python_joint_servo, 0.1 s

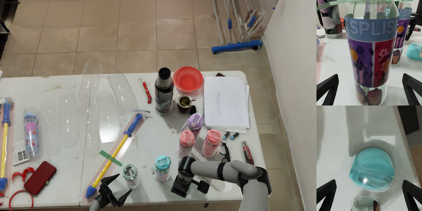R joints -58 19 -97 -81 -117 -50 -3, 332 -67 53, 1 1 -100, -91 41 0, 87. L joints 1 61 -52 -79 39 -60 -23, 324 198 89, 65 -75 -8, -76 -65 0, 87. Camera 20 31 1354, 48 1 -88, 0 -100 -1
right.servo_j([-1.016, 0.340, -1.699, -1.410, -2.037, -0.871, -0.045])
right.gripper.move(0.087)
left.servo_j([0.023, 1.068, -0.911, -1.378, 0.673, -1.053, -0.396])
left.gripper.move(0.087)

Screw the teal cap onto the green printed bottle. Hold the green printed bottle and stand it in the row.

right.servo_j([-0.996, 0.294, -1.740, -1.334, -2.033, -0.826, -0.031])
right.gripper.move(0.088)
left.servo_j([-0.008, 1.008, -0.905, -1.383, 0.637, -0.997, -0.372])
left.gripper.move(0.088)
